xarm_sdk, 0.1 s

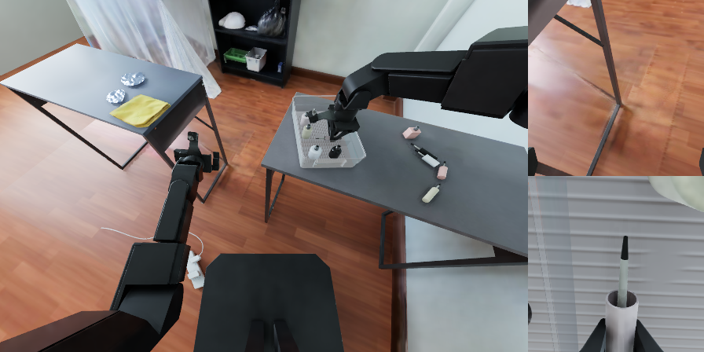R 615 -208 16, -1 0 -100, 100 3 -1, 15. L 610 259 -72, 85 7 -52, 1 -99 -13, 99. Base. Camera 218 25 439, 50 0 -87, 0 -100 1
right.set_servo_cartesian([614.7, -208.3, 15.9, -179.7, 0.1, 91.6])
right.set_gripper_position(126)
left.set_servo_cartesian([610.4, 258.8, -72.0, -166.3, -57.8, -11.3])
left.set_gripper_position(841)
base.move(0.0, 0.0, 0.0)

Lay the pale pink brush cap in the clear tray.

right.set_gripper_position(241)
